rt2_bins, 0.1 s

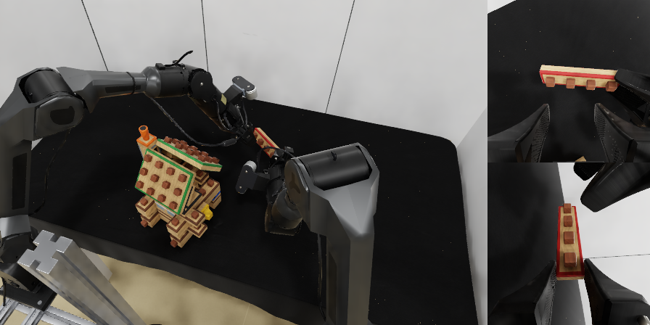R 393 -101 108, 92 27 -29, 34 -14 93, 31. L 413 -10 141, 28 -42 -86, -61 -77 18, 52. Camera -133 -193 736, 60 20 -77, 32 -95 0

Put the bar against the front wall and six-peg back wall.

0 128 130 128 124 126 132 255 128 128 128 128 128 128 122
